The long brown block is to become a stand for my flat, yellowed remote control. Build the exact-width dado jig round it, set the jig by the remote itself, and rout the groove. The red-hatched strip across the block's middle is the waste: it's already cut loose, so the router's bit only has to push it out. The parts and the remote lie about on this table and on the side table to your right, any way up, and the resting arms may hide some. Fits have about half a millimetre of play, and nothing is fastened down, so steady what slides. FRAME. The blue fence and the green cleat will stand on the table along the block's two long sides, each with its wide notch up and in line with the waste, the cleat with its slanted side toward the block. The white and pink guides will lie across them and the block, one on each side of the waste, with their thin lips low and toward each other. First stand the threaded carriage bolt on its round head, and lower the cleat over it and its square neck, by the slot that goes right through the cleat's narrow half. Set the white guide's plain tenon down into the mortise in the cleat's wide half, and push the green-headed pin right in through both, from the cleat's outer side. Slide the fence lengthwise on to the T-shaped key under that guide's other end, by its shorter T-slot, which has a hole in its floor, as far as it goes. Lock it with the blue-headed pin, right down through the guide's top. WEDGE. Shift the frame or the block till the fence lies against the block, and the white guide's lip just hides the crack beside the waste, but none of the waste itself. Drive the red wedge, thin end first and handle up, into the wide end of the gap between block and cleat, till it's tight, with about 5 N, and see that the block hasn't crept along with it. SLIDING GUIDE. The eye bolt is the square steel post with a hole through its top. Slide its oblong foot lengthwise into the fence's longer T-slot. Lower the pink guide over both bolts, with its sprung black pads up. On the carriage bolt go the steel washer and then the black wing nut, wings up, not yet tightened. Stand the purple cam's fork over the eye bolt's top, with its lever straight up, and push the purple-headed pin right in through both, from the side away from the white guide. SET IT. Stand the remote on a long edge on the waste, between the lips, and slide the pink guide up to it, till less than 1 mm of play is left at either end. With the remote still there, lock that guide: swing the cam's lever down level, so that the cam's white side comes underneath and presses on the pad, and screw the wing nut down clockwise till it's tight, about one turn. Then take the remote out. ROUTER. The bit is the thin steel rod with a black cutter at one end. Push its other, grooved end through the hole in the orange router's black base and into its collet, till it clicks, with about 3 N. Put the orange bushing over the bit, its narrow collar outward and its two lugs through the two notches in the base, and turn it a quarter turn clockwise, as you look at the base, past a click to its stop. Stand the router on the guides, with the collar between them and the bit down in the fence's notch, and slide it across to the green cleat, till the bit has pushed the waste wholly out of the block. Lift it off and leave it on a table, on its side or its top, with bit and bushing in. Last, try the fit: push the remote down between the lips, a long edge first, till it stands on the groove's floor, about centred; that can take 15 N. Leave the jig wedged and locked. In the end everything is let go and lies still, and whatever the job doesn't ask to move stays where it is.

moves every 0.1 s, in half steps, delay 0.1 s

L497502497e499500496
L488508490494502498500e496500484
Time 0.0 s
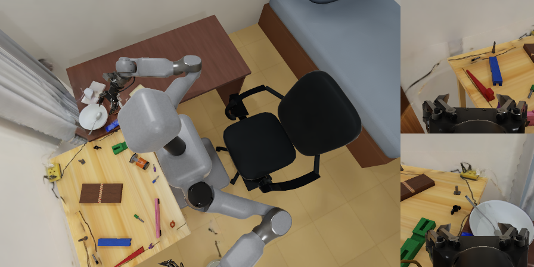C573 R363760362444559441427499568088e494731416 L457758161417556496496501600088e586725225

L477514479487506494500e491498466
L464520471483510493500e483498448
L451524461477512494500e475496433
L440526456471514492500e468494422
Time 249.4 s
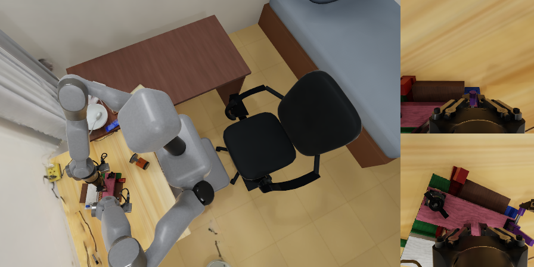C573 R371791253498595468544473415013e389655338 L388791233473596499503500400011e460652198

R505506505
R505506505
R503506505
R503506505
R505506505
R505506505
R503506505 L494500500
R503506505 L487500501
R505506505 L482498499
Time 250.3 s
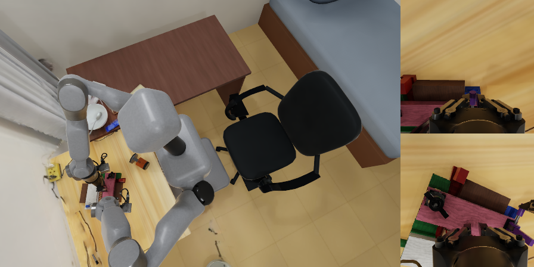C573 R371791253498595468544473415013e389655338 L387791232473596500503500400011e460652197

R505506505 L484498500e494514490
R503506505 L484500500e495516488
R503506505 L482500499
R505506505 L486498498
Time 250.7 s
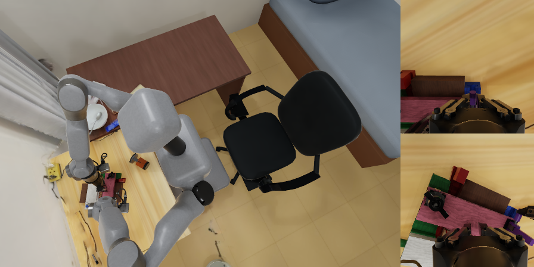C573 R371791253498595468544473415013e389655338 L385791232473596500503501400011e459654196

R505508505 L492498500
R503508505 L492498500
R503506505 L492498500e499512489
R505506505 L492498500e500514485
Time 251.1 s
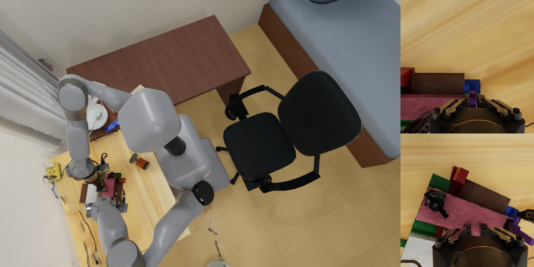C573 R371791253498595468544473415013e389655338 L383791232473596499503500400011e458655195

R505506505 L492500500
R503506505 L494498500
R503506505 L494498500
R505506505 L494498500
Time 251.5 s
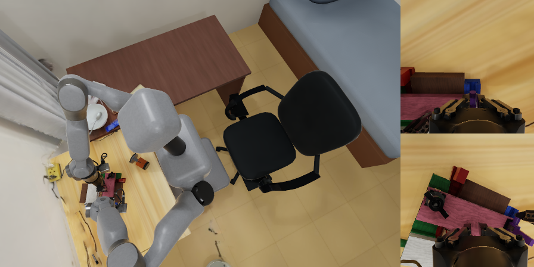C573 R371791253498595468544473415013e389655338 L383791232474596500503500400011e458656194

R505506505 L494498498
R503506505 L494498498
R503506505 L494498500
R505506505 L494498500
R505506505 L494498498
R503506505 L494498498499498502514
R503504505 L494498500499498502506
R505504505 L494498498
R503506505 L498500499
R503506505
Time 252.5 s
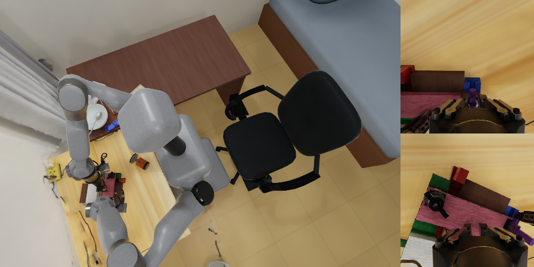C573 R371791253498595468544473415013e389655338 L382790232473596499504500400017e458656194

R505506505
R505506505
R503506505
R503506505
R505506505
R505506505
R503506505
R503506505
R505506505
R505494505 L504488501500500500511
R504482507 L506478502500500500511
R504460516502498501500 L508462500502500501508
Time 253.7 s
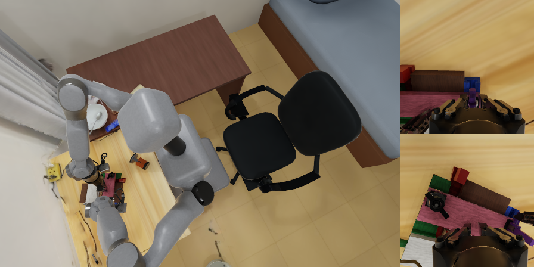C573 R372790254498595469544473414013e390653340 L383789232473596499504500400025e460655194

R504446524504498501500 L510456501
R507444558506496502500 L512438508506498502500
R510448590506492502500 L514426516508496500500
R513458610506492502500 L509408527515490500500
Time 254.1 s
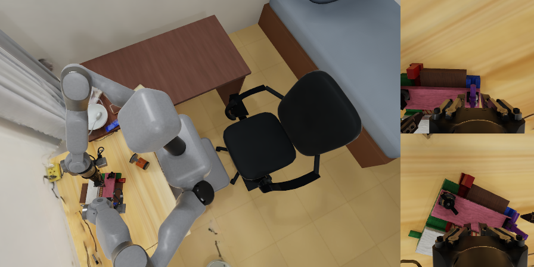C573 R372780262498596472547476415013e396648348 L385780233474596502506503400027e466651194

R516466613508492502500 L505400541521486500500
R522474616508492500500 L497398547524484503500
R522476616506494500500 L492400552526484503500
R521482618506494500500 L489410563529482500500
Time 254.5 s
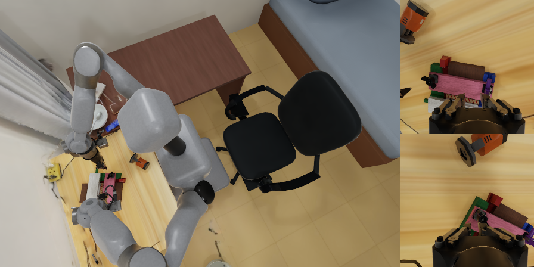C573 R375773289498597477553482417013e407646372 L387759244474595517518522404027e477645194

R522484616506492500500 L485416570531480500500
R522488616506492500500 L481466555523486500500
R520490616504494499500 L479512540515490500500
R522492614504494499500e607432488 L492522523507496498500
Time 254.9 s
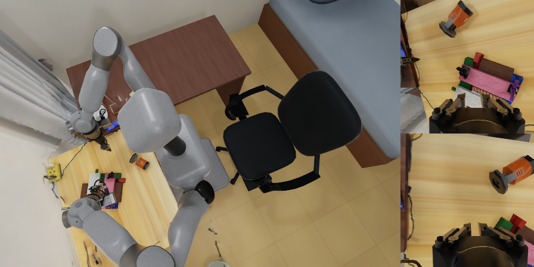C573 R378770310499598481557485420013e419648389 L384750255472591529529537412027e480643196

R520492622508494500500e607430474 L500508508
R522496622508496500500
R523500619506496500500
R526502615504496499500e576492517 Le499510487
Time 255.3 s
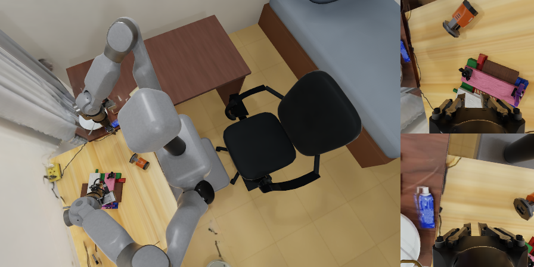C573 R382769338499599486563490423013e440639389 L383752256472591530530538413027e477644195

R524502617504496499500e571492507 Le500512485
R524504617504496499500
R522506616504496499500
R522510614504496501500e529472464
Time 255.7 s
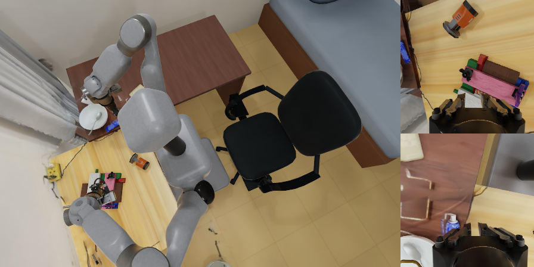C573 R387771363500600490567493426013e451638390 L383752257472591530530538412027e477645194

R522512616506496502500e511462447
R528516624509496498500
R527518618507496498500 Le501510488
R524522615504496499500e493502502 Le500512485
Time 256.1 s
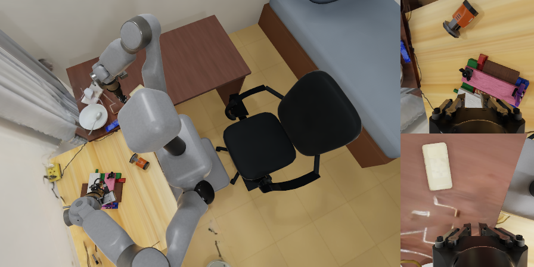C573 R390773384499600494571496429013e454635386 L383752257472591530530538412027e477645194

R525526613504496499500e484504506
R529534614507496498500
R527542611507494498500
R521546583504496499500
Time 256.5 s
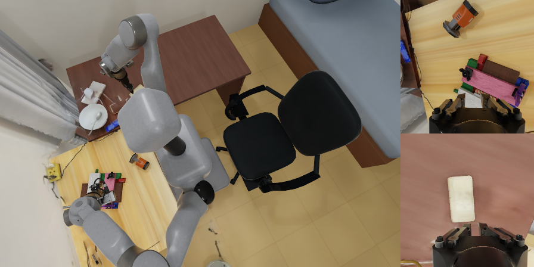C573 R395780407500600498574499433013e452636389 L383752257472591530530538413027e477647192

R514546556504498499500
R508526523e477510508
R504508507e488500497 Le500508492
Le500508492
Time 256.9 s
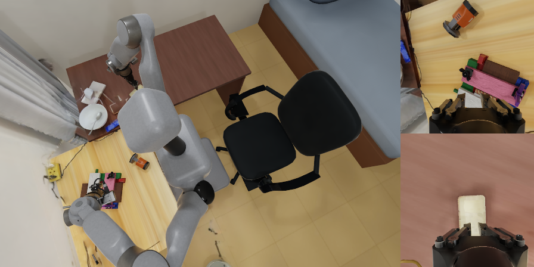C573 R397787416500600500576500435013e447640393 L383752257472591530530538412027e477647192

hold
hold
hold
hold
R500504500500500500540
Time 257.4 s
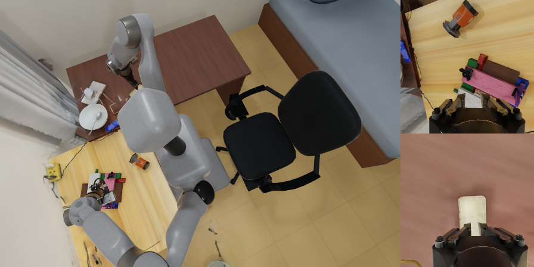C573 R397787416500600501576500435013e447640393 L383752257472591530530538413027e477648191

R500508500500498500540
R499512498500498500540
R499514498500498500528
R499514498498498499516
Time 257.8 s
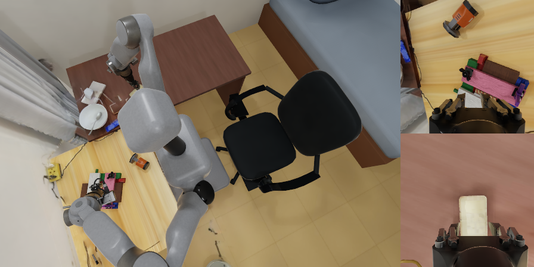C573 R397789416500600501576500435064e446641394 L383752257472591530530538413027e477648191

R501512498499498498507
R500512500
R499512498
R498520499
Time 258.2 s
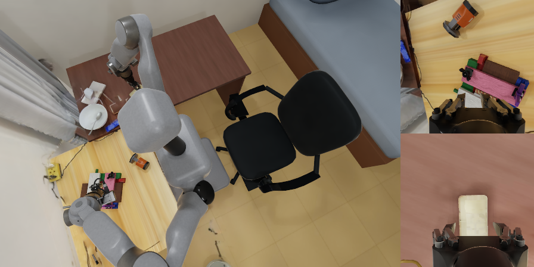C573 R397791416501600500577499436071e444642395 L383752257472591530530538413027e477648191

R500526500
R502522501
R504514501
R501506502
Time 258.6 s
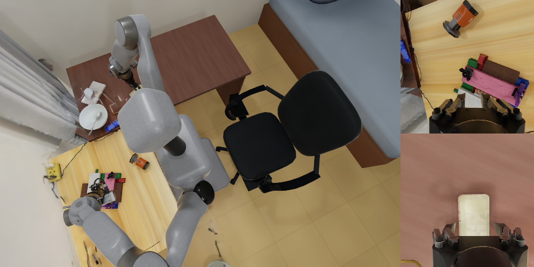C573 R396795416501600500577499436071e443645397 L383752257472591530530538413027e477648191

hold
hold
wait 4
R500500500500498500460
R500500500500498500460
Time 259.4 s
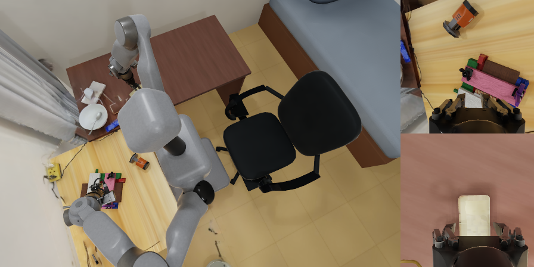C573 R396796416501600500577499436065e442645398 L383752257472591530530538413027e477648191

R501500498498500499460
R501500498498500501460
R501500498499500502460
R501500498500500500460
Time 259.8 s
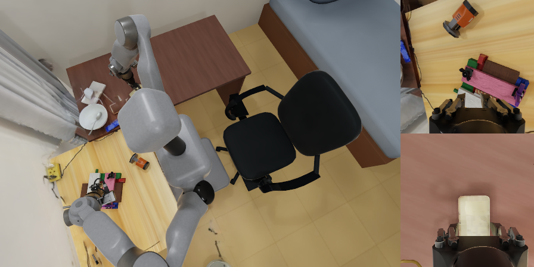C573 R397796416501600500577499437058e442645398 L383752257472591530530538413027e477648191

hold
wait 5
R500488500
R501474502
R499456498498500499490
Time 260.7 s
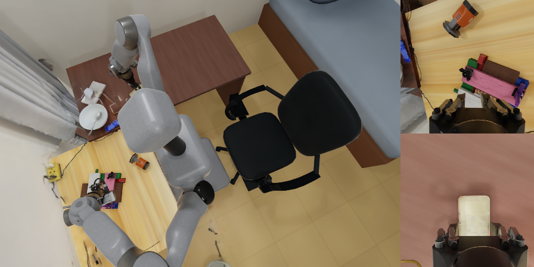C573 R397793417502600500577499437058e444644396 L383752257472591530530538413027e477648191

R496448486494500500490
R491448450490502499490
R490452418487504496490e510472465
R488464393487502496490e501474465
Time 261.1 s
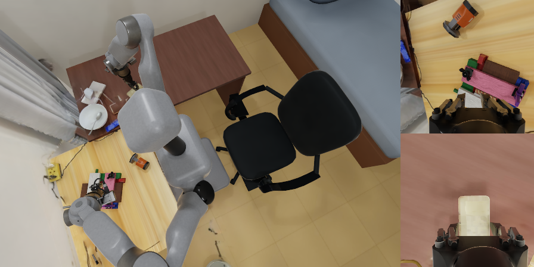C573 R396783406503600492576492436058e447639391 L383752257472591530530538413027e477648191

R491474390489502495490
R495482382489502495490
R493484384490502497490
R493486384490500497490
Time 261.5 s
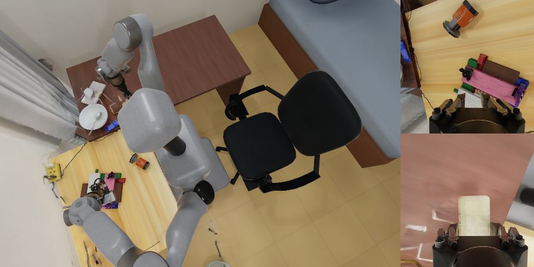C573 R394779383506598484574485434058e446636387 L383752257472591530530538413027e477648191

R492488386488500497490e483490481
R490490385489500495490e476492483
R494490388491502495490
R493490384487502496490
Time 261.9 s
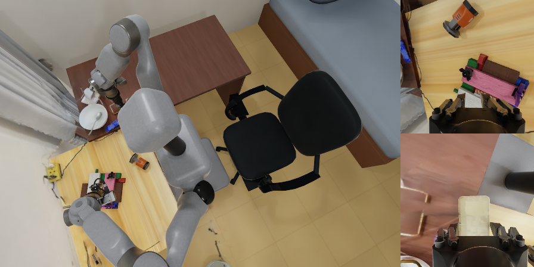C573 R392776361508597476572478434058e444635384 L383752257472591530530538413027e477648191

R495492384485500494490
R492494386485500494490e452502485
R490492385485500494490e449500475
R491494390483500493490
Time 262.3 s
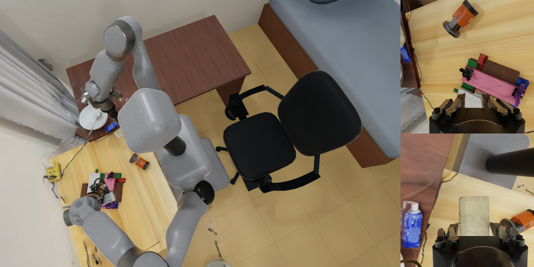C573 R391774336512593465570467436058e436637384 L383752257472591530530538413027e477648191

R490492387479502492490
R490492387475502491490
R488492387474500491490e434526490
R488492387470502489490e427534492
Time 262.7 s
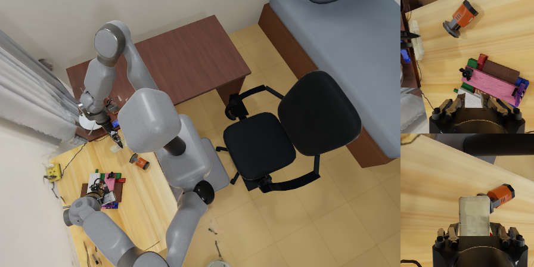C573 R389772312518585450566452442058e425642384 L383752257472591530530538413027e477648191

R488490387466502486490
R490488385463502485490
R487488384458502486490
R489488385457500484490
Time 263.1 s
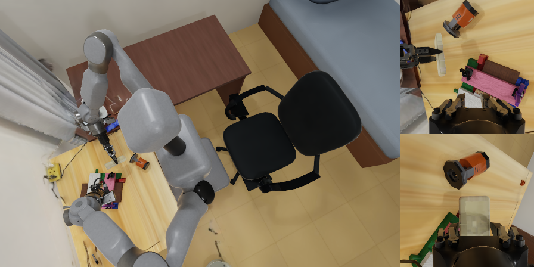C573 R388770287525567430560432457058e409652384 L383752257472591530530538413027e477648191

R488488387457500484490
R488488407466502488490
R490492431475502491490
R494496463489500495490
